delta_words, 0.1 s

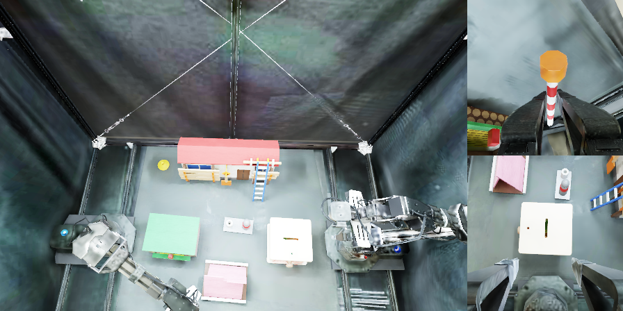R 308 898 207, -45 89 1, 2 -1 100, 54. L -190 1168 7, -38 92 10, -66 -20 -72, 9. Camera 1238, 2 90 43, 100 -2 0

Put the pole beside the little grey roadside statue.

R right 0 tipaway 0 close 1 L right 36 up 50 away 15 tipnear 19 ccw 4 tipright 1 close 6
